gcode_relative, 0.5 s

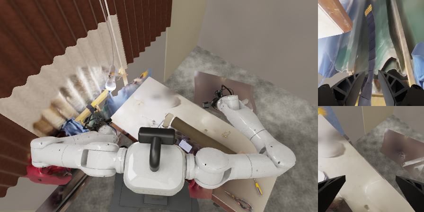R 458 -318 213, 52 14 -84, 25 -97 -1, 89. L 325 416 110, 59 54 -60, -69 73 -1, 34. Camera -153 -18 1274, 47 3 -88, 8 -100 1

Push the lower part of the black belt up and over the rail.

T2 G91 G1 X1.1 Y3.9 Z-21.3 A1.6 B-1.7 C0.3 S34.2
